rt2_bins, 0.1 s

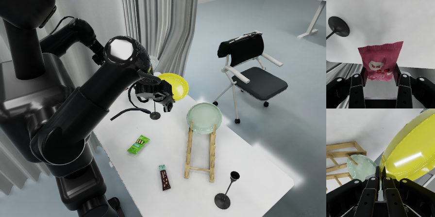R 465 -43 293, 62 25 -75, 42 70 58, 5. L 398 411 128, 26 42 -87, -96 17 -20, 49. Camera 41 -600 901, 41 61 -68, 83 -56 0

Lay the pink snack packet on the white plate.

0 129 137 129 125 127 135 255 128 129 141 129 128 120 121
